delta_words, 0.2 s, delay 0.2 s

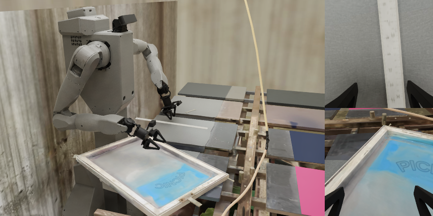R -8 758 1502, 87 38 -32, -35 2 -94, 89. L 70 826 2080, 32 94 -12, -44 3 -90, 62. Camera 873, 0 34 94, 100 0 0

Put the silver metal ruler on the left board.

L left 6 down 1 near 11 tipnear 1 ccw 4 open 1
